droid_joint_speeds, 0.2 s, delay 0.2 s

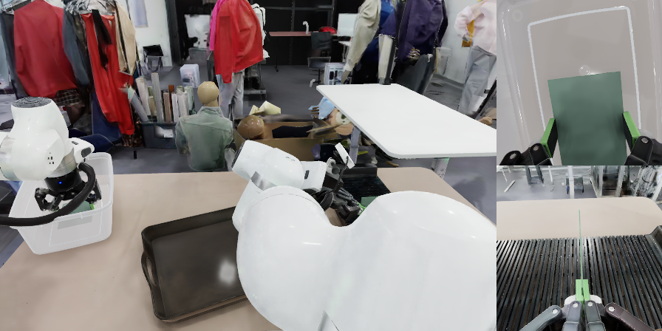R joints -80 -74 101 -107 14 101 103, 494 -271 71, 0 -89 -46, -100 0 1, 2. L joints 4 14 2 -129 6 156 -17, 599 476 12, 23 7 -97, 33 -94 1, 80. Camera -135 33 533, 89 -3 -46, -4 -100 0

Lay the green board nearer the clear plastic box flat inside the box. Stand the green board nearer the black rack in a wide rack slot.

[0.00, 0.00, 0.00, 0.00, 0.00, 0.00, 0.00, 1.00, 0.00, 0.00, 0.00, 0.00, -0.01, 0.01, 0.01, 0.49]
